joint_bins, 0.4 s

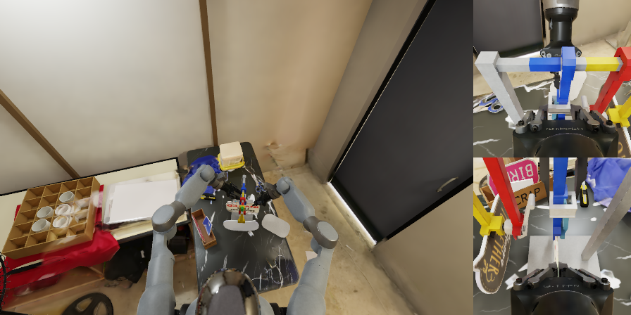R joints 4 61 -50 47 25 -10 -69, 631 -132 167, 5 57 -82, 100 -8 0, 3. L joints -11 -76 60 -35 -43 7 70, 643 -57 249, -5 -70 -71, -100 8 0, 37. Camera -47 -12 1398, 66 -1 -75, -1 -100 1

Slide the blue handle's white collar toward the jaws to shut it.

128 128 128 128 128 128 128 0 133 124 129 136 129 122 127 0
